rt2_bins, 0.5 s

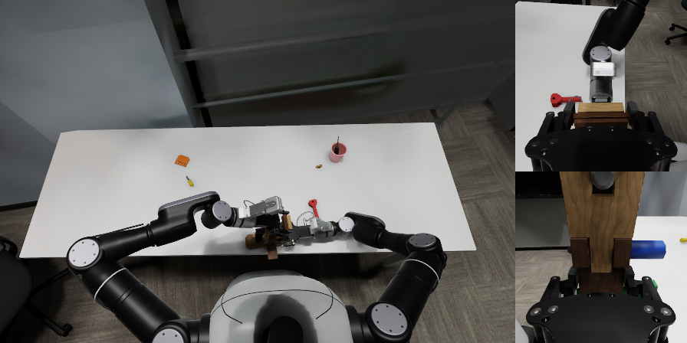R 305 -33 76, -7 100 0, 100 7 -1, 48. L 310 -56 236, 4 -82 -57, -100 -6 2, 55. Camera 59 29 1159, 43 0 -90, -5 -100 -2

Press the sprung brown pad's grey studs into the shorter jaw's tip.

0 129 128 128 128 128 128 236 127 140 128 112 128 130 197
